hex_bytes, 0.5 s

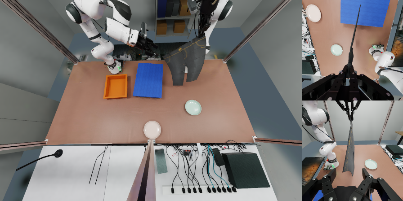R 39 473 571, 87 50 2, 2 0 -100, 78. L 305 360 574, 20 98 -6, 1 6 100, 12. Camera 1051, -2 94 34, 100 2 0

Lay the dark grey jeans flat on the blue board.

7FD7FB7FF800800800209800800800800800800FFE
